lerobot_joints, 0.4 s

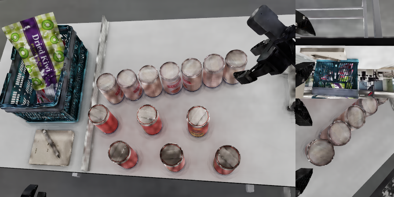R joints 95 -126 -59 -64 -65 8 35, 544 -362 134, 31 42 -85, 80 -60 0, 84. L joints 43 35 -29 -94 126 -24 -44, 183 289 32, 95 -4 -31, 31 -2 95, 54. Camera 145 -206 866, 38 16 -91, 3 -99 -16
{"right_j1.pos": 95.2, "right_j2.pos": -126.4, "right_j3.pos": -59.1, "right_j4.pos": -63.9, "right_j5.pos": -65.2, "right_j6.pos": 8.2, "right_j7.pos": 34.6, "right_grip.pos": 84, "left_j1.pos": 42.8, "left_j2.pos": 35.1, "left_j3.pos": -28.7, "left_j4.pos": -93.8, "left_j5.pos": 125.6, "left_j6.pos": -24.0, "left_j7.pos": -44.3, "left_grip.pos": 54}

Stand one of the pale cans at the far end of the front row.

{"right_j1.pos": 96.8, "right_j2.pos": -127.5, "right_j3.pos": -59.6, "right_j4.pos": -59.9, "right_j5.pos": -65.9, "right_j6.pos": 6.6, "right_j7.pos": 36.4, "right_grip.pos": 85, "left_j1.pos": 42.8, "left_j2.pos": 35.1, "left_j3.pos": -28.7, "left_j4.pos": -93.8, "left_j5.pos": 125.6, "left_j6.pos": -24.0, "left_j7.pos": -44.3, "left_grip.pos": 55}
